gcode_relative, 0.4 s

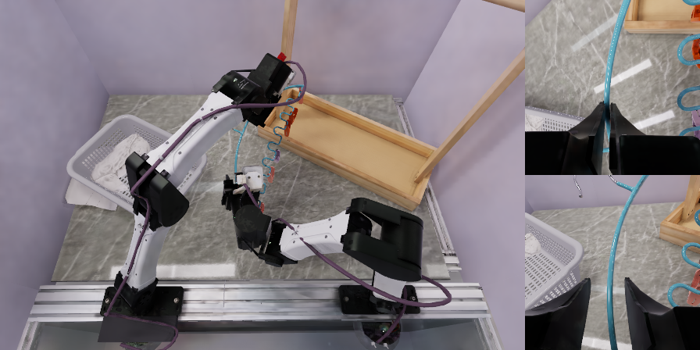R 272 67 185, 98 19 1, 19 -97 -15, 35. L 436 24 242, 69 -4 -72, -43 -82 -37, 6. Camera -123 11 850, 52 -2 -86, -1 -100 2

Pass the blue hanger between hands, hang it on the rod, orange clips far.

T1 G91 G1 X0.1 Y-1.2 Z-0.9 A0.0 B0.0 C0.0 S0.0
T2 G91 G1 X-0.1 Y-0.2 Z-0.8 A0.2 B0.1 C-0.5 S0.0
